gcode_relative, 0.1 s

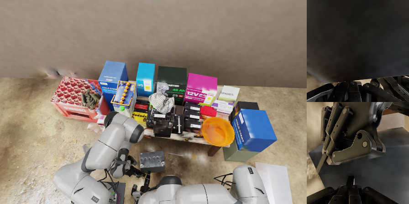R 196 97 82, 95 -13 -27, 25 -16 95, 0. L 185 137 50, -8 -79 -61, -57 -46 68, 0. Camera -87 36 1490, 55 4 -83, 6 -100 -1

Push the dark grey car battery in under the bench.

T1 G91 G1 X-0.8 Y0.0 Z-0.2 A0.2 B0.1 C-0.1 S0.0
T2 G91 G1 X1.6 Y1.8 Z-0.4 A0.4 B-0.1 C0.2 S0.0
